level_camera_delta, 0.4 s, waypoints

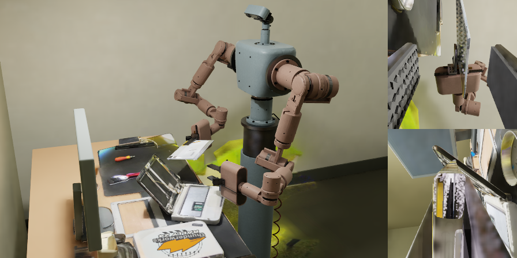R -32 756 1845, -52 1 -86, 13 99 -6, 2. L 70 750 1551, -59 5 81, -2 -100 6, 43. Camera 873, 0 34 94, 100 0 0

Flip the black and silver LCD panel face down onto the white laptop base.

R499497499508500514498 L500500500500500500499
